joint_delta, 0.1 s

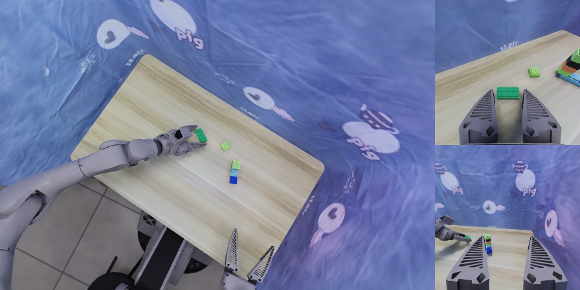R joints -144 4 8 -167 6 -23 6, 359 -248 254, 94 2 -34, 1 -100 -2, 119. L joints 33 46 53 -99 -61 50 7, 612 89 29, 50 -37 -78, -59 -80 0, 80. Camera 498 -51 1012, 11 5 -99, 43 -90 0

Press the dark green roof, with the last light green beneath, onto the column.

L495492508513512494493501
